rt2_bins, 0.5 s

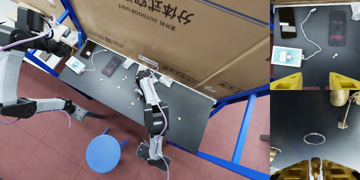R 303 -147 42, -12 -49 -87, 98 -22 -1, 10. L 275 350 322, 49 -2 -87, -3 -100 0, 26. Camera 108 -114 847, 25 12 -96, 47 -88 1

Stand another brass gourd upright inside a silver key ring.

0 128 130 119 128 127 128 236 128 128 128 128 128 128 184
